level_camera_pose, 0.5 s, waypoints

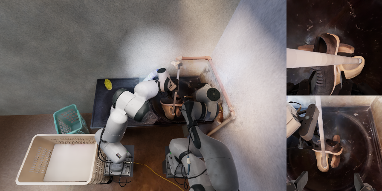R 351 897 522, 1 89 46, 100 0 -3, 89. L 262 1117 677, 37 92 -9, -14 -4 -99, 50. Camera 1157, 0 85 52, 100 0 0
R588724380501589546600500497089 L565779419537592491486496401050

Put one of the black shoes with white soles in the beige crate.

L571796428531593479473488405089
